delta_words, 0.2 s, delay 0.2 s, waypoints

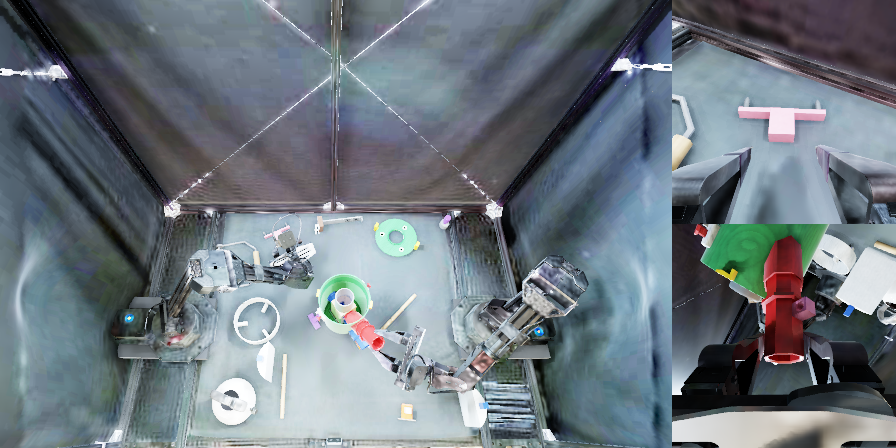R 112 984 171, -88 15 44, -32 49 -81, 36. L -162 1188 527, -39 51 77, 88 -3 47, 49. Camera 1228, 1 89 45, 100 -1 0

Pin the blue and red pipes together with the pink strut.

R left 1 down 1 away 1 ccw 1 close 36 L left 4 down 6 away 1 cw 1 tipleft 2 open 1
